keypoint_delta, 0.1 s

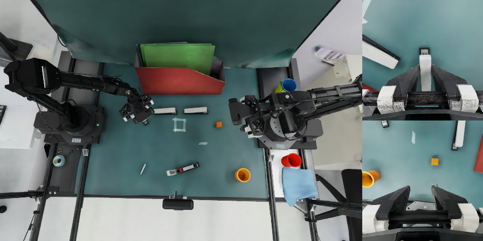R 245 772 233, -25 97 -2, -12 0 99, 41. L -178 933 315, 14 97 -22, -81 -2 -58, 19. Camera 975, 1 95 30, 100 -1 0

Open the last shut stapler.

R500500500500500496500500505 L507486494516500513484500491
